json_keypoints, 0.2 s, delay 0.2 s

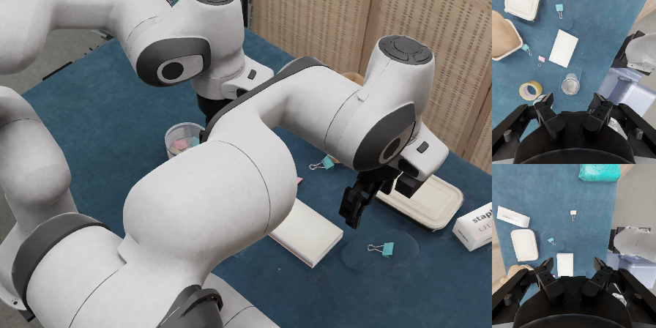R 330 -244 304, -2 -2 -100, -100 -3 2, 85. L 272 36 277, -1 -3 -100, -91 -42 2, 85. Camera -255 -526 1178, 45 43 -78, 69 -72 0
{"right": {"points": [331.4, -241.6, 424.2, 382.0, -241.8, 303.4, 277.1, -245.3, 305.1]}, "left": {"points": [273.5, 40.2, 396.5, 224.9, 13.9, 277.8, 319.8, 58.3, 275.4]}}

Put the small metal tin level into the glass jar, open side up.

{"left": {"points": [273.9, 47.8, 395.6, 226.7, 25.3, 275.5, 321.8, 69.6, 275.7]}}
